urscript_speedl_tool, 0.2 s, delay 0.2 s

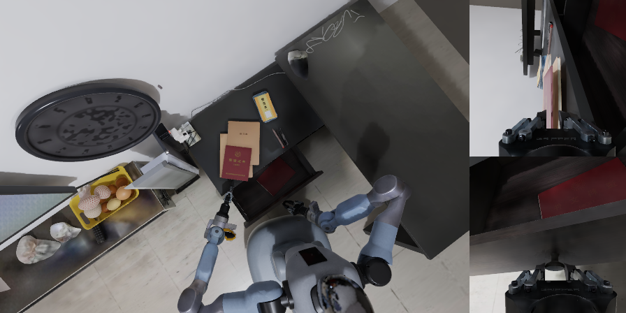R 283 1617 -85, -60 75 27, 74 39 55, 30. L -19 1485 31, 30 11 95, -1 99 -11, 19. Camera 1518, -1 99 12, 100 1 0

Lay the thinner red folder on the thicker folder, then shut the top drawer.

speedl(in_tool([0.000, 0.000, 0.000, 0.00, 0.00, 0.00]), a=5) # right
rq_move(255) # right
speedl(in_tool([0.002, -0.007, 0.033, 0.00, -0.01, -0.01]), a=5) # left
rq_move(216) # left
